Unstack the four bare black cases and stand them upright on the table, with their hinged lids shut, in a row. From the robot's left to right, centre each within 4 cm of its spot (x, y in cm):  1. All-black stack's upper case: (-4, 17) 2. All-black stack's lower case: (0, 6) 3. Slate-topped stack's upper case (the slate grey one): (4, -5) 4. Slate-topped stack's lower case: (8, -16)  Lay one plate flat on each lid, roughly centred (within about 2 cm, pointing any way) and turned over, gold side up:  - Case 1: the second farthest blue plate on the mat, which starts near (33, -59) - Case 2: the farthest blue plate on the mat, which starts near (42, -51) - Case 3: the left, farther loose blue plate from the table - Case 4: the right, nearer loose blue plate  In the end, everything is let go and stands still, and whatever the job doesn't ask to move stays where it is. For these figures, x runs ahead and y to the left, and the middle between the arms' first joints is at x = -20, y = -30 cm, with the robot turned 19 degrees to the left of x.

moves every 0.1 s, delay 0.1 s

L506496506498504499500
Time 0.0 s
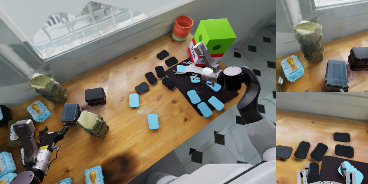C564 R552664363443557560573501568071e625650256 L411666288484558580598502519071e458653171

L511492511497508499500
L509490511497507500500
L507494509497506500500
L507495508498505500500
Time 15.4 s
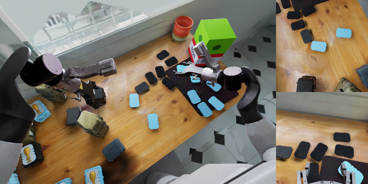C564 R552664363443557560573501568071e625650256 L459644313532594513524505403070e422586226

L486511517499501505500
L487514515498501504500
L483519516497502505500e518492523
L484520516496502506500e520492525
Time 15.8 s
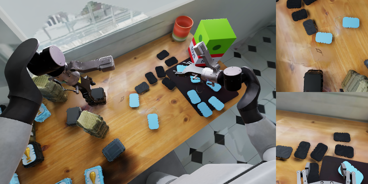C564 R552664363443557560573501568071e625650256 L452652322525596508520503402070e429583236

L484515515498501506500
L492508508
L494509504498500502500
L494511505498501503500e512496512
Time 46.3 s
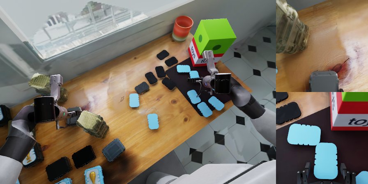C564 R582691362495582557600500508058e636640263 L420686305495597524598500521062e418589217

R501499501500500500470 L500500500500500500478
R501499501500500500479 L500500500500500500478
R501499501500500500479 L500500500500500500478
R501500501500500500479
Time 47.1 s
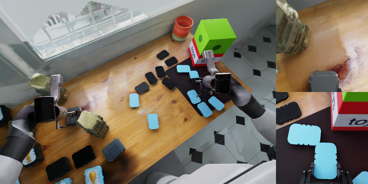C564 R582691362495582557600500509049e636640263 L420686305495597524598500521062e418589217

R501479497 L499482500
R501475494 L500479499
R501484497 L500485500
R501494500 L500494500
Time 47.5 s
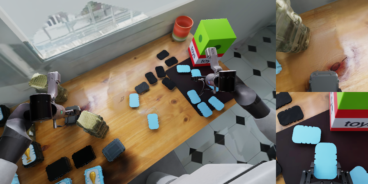C564 R582683360495582557600500509049e637639263 L420679305495597524598500521062e418587216

hold
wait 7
L501497505500504500490
L501495510500508500490
L506491523500512500490
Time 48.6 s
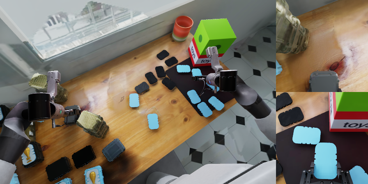C564 R583683360495582557600500508049e637639263 L420678306497597524599500515062e419586218

Re505493503 L511489531500515500490
Re506492504 L510491526501511500490
L515493520500510500490e512488521
L523493520500512501490e514485524
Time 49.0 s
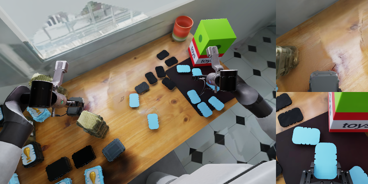C564 R583682360495582557600500508049e638637264 L425675315502597524600499497062e422584226

L524492521500512502490
L526495514500511501490
L531497508500510500490
L537497507500511500490
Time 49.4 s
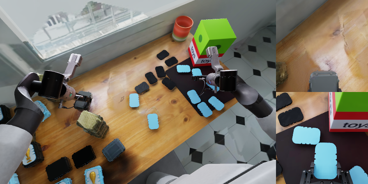C564 R583683360495582557600500508049e638637264 L436672322505597524598500481062e426580232

L525498505500507500490
Re504495502 L525498501500506500490e507489507
Re504495503 L531499498500507500490e507488507
L538499497500509501490
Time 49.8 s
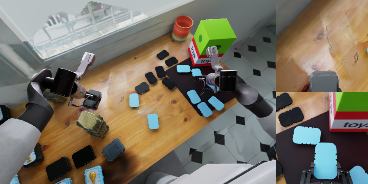C564 R583683360495582557600500508049e639636264 L448671322507597523596500471062e429578235

L524500498500506500490
L524500495500505500490
L529499492500506500490
L538499489500508500490e506489504
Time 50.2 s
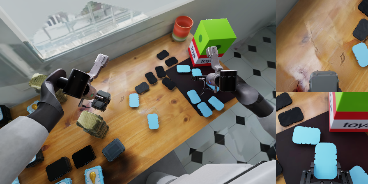C564 R583683360495582557600500508049e639636264 L459671320509597522593500464062e430576237

L524499494500505500490e507488505
L521500490500506501490
L525501484500506500490
L533502480500508500490
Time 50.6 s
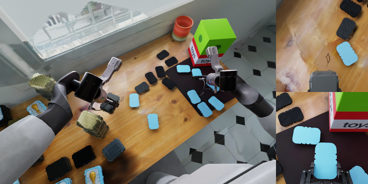C564 R583683360495582557600500508049e639636264 L470671315511597522590500456062e432573237

L520500488500505500490
L519501485500505499490
L522502479500507500490
Re503495502 L527503473500508500490e501493498
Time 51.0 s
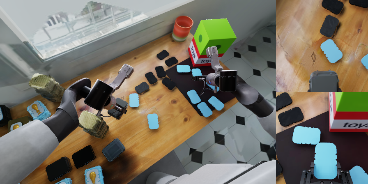C564 R583683360495582557600500508049e639635264 L479672308512597521586500448062e431571236

Re503495502 L517502484500505500490e502493499
L513504482499506500490
L517506475500509500490
L521508468500511500490
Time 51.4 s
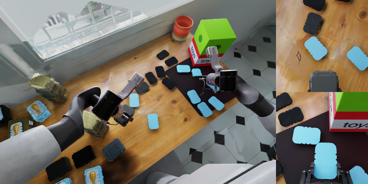C564 R583683360495582557600500508049e640634265 L486673300515597519580500440062e431570235

L512505480500506500490
L511507480499507500490
L513510475500511500490
L517513467499513499490
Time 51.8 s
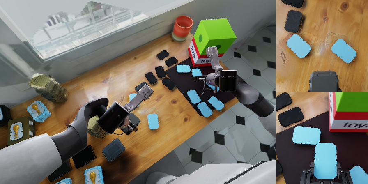C564 R583683360495582557600500508049e640634265 L492676290516597518571501430062e430571234

L514517471499512500490
L511521476499512500490e496516502
L507520485499507499490e496519503
L504518493
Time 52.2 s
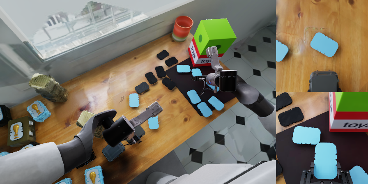C564 R583683360495582557600500508049e640634265 L496683281519597515560500420062e429574234

L501510499499500500514
Re503496502 L499505500499500501510
Re503496502 L500502500500500500508
hold
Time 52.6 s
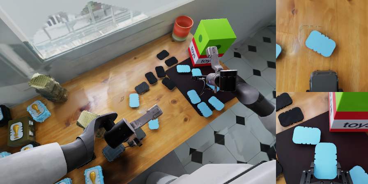C564 R583683360495582557600500508049e640634265 L496685281519597514560500420069e429576235

hold
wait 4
L500492500501499498500
L500484500501499496500
R496495498501498503490 L501477501503497489500
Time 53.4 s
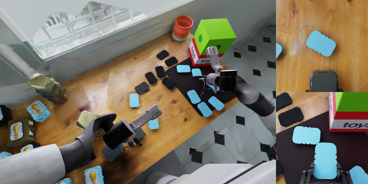C564 R583683360495582557600500508049e641633265 L496683281522596515561498421070e426577231

R492490495501495507490 L500474502505495484500e477505460
R486483490501493512490 L498475500504493483500e476509455
R480480486501491514490 L500476500504493483500
R476479483501490515490 L499476500504494483500
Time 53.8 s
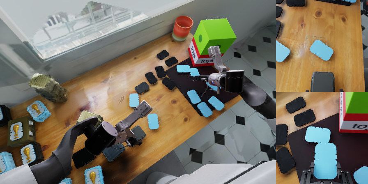C564 R577677357479580557597514517049e643632261 L496674281540589523565490425070e420577218

R475480481500490515490 L498475500504494482500
R476481482501491514490 L497477500504493483500
R477482483501492513490 L496479499504494485500
R485488488500495509490 L498486498502496490500
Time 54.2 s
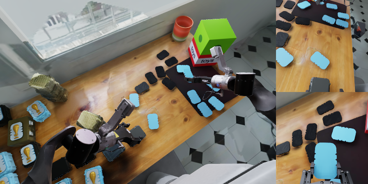C564 R563668348451570551587537533049e645631253 L496663282560573533567477430070e415581201

R484488489501494509490 L498486499502496490500
R478485485501492512490 L499482499503496486500e498513473
R484489487500495509490 L497487499502496489500e499512477
R484489487500495508490 L496486500503495489500
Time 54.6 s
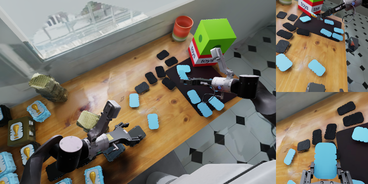C564 R556663343438563547578547540049e645632250 L495657281567563538567470432070e414584192

R477486484501492511490 L496482500504495487500
R482489488501494509490 L496486500502496489500
R482491486500494509490 L496486500502496489500
R477487482501493512490 L495483500503495487500
